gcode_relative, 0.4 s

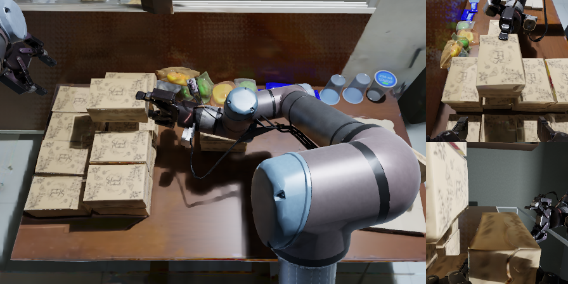R 575 207 205, 22 97 7, -1 -7 100, 73. L 579 414 300, 0 -50 -87, -100 -1 1, 87. Camera 43 11 947, 49 -1 -87, 0 -100 1

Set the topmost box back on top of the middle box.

T1 G91 G1 X-0.9 Y-0.5 Z0.3 A0.0 B0.0 C0.0 S72.6
T2 G91 G1 X0.0 Y0.0 Z0.0 A0.0 B0.0 C0.0 S87.6
